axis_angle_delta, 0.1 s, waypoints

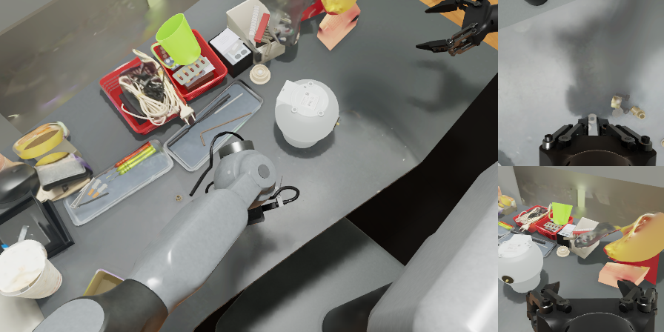R 308 -451 220, 76 30 -58, 39 -92 3, 89. L 393 25 14, 15 -8 -98, 50 87 0, 14. Camera 169 229 973, 25 -27 -93, -74 -67 0

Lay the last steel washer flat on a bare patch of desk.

left position: -1.3 0.0 1.7; rotation: -0.31 -0.93 0.18 0.8; gripper: 0.9
